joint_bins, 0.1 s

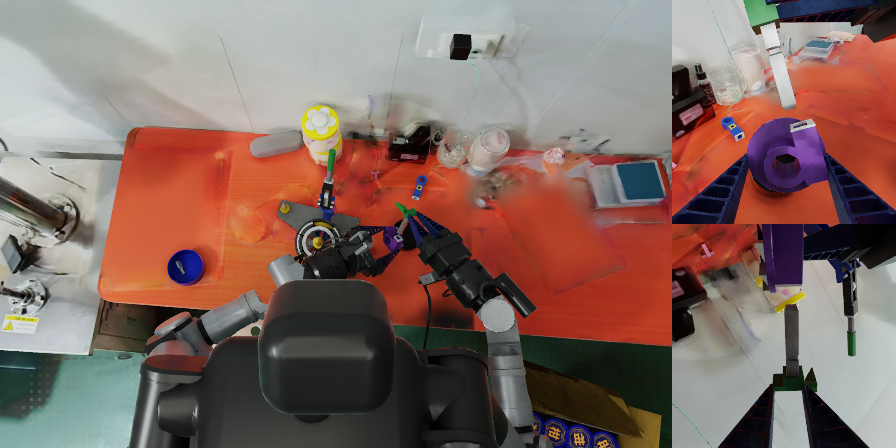R joints 21 -32 -10 -124 -103 33 50, 378 -221 251, 81 55 -22, -41 78 47, 25. L joints -26 21 -53 -98 -154 -15 -87, 353 -176 149, 45 -86 -23, -89 -46 -1, 65. Camera 41 -34 1244, 31 0 -95, -1 -100 0

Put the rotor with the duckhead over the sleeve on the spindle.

129 129 128 128 128 128 126 0 128 128 128 128 128 128 128 60
